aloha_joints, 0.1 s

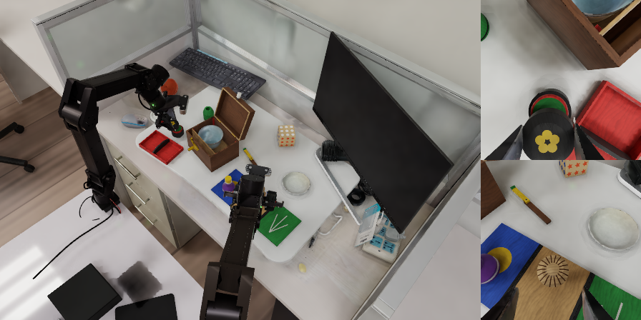R joints 35 75 44 -7 4 2, 321 -93 96, 66 39 -64, 51 -86 -1, 55. L joints 17 91 70 -56 19 61, 331 338 68, 24 -27 -93, -73 -68 1, 45. Camera -150 -491 1063, 43 43 -79, 71 -70 0
[0.296, 1.585, 1.213, -0.972, 0.340, 1.071, 0.51, 0.605, 1.312, 0.770, -0.121, 0.071, 0.031, 0.63]

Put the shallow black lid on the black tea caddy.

[0.292, 1.590, 1.218, -0.976, 0.338, 1.069, 0.38, 0.605, 1.312, 0.770, -0.121, 0.071, 0.031, 0.63]
